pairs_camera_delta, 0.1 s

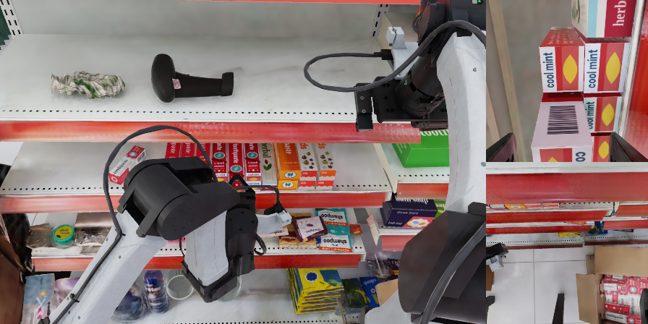R 230 -59 643, -3 32 95, 100 -1 3, 98. L -13 60 888, -3 -67 75, -4 75 67, 59. Camera 702, 2 -72 -69

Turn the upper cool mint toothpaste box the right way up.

R: position x=+0 y=+0 z=+0 rotation rx=+0.0 ry=+0.0 rz=+0.0 grip=+1 | L: position x=+0 y=+1 z=+0 rotation rx=-0.1 ry=-0.1 rz=+0.0 grip=-5
